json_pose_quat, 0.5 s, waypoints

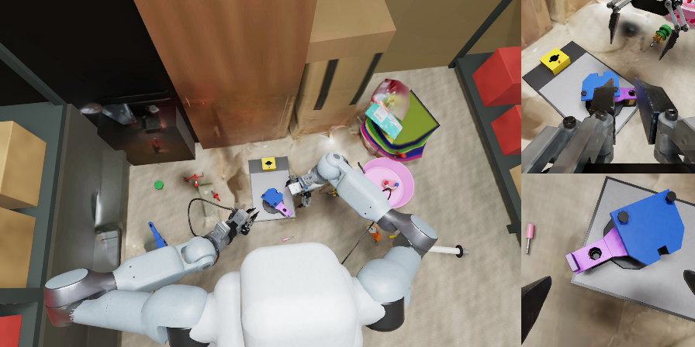R 399 -111 172, -10 43 -90, 94 34 6, 101. L 322 44 318, 53 -63 -57, -75 -66 3, 17. Camera 51 38 1493, 34 -2 -94, -11 -99 -1
{"right": {"position": [0.399, -0.111, 0.172], "rotation": [0.167, -0.556, -0.800, -0.154], "gripper": 0.101}, "left": {"position": [0.322, 0.044, 0.318], "rotation": [0.205, 0.809, -0.360, 0.417], "gripper": 0.017}}

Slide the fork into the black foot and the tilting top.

{"right": {"position": [0.416, -0.089, 0.161], "rotation": [0.144, -0.505, -0.847, -0.084]}, "left": {"position": [0.320, 0.098, 0.353], "rotation": [0.221, 0.788, -0.359, 0.450]}}
